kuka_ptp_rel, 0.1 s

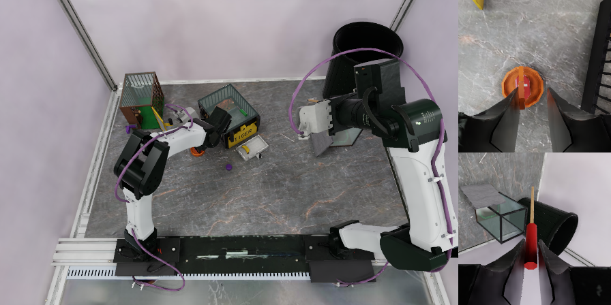R joints 18 72 106 -79 -6 -86, 267 -236 401, 65 33 -69, 68 16 72, 14. L joints -34 113 75 -33 -43 -71, 394 156 58, 57 45 -69, 68 -73 9, 29. Camera -176 1 949, 50 4 -86, 0 -100 -4

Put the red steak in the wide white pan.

R: GRIP(0.0)
L: PTP_REL {A1 0.01, A2 0.10, A3 0.17, A4 -0.17, A5 0.01, A6 0.09}
L: GRIP(29.7)
